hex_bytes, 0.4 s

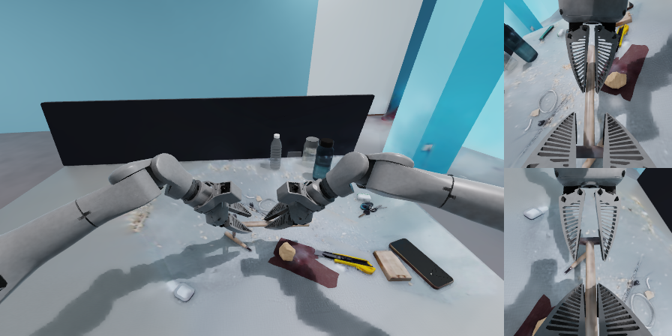R 52 505 492, -58 77 27, -2 -34 94, 21. L -20 500 488, 57 77 29, 2 34 -94, 48. Base. Camera 607, 0 51 86, 100 1 0

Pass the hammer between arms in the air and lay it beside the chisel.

800800800800800800FFF8007E98548137F8806F42800800800
